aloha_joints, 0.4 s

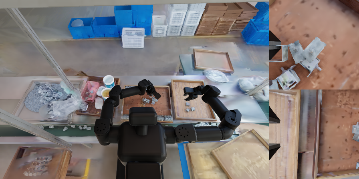R joints -99 -88 109 -97 -20 2 64, 421 -435 216, 17 34 -93, 98 -3 17, 39. L joints -79 4 -94 -70 -12 15 -68, 498 -121 144, 16 -16 -97, -59 78 -22, 1. Camera -198 20 1274, 56 3 -83, 1 -100 -2
[-1.374, 0.071, -1.643, -1.226, -0.210, 0.270, -1.181, 0.01, -1.731, -1.529, 1.901, -1.687, -0.350, 0.028, 1.111, 0.37]

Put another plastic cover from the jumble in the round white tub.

[-1.436, 0.226, -1.614, -1.544, -0.224, 0.526, -1.273, 0.00, -1.731, -1.529, 1.901, -1.687, -0.350, 0.028, 1.111, 0.36]
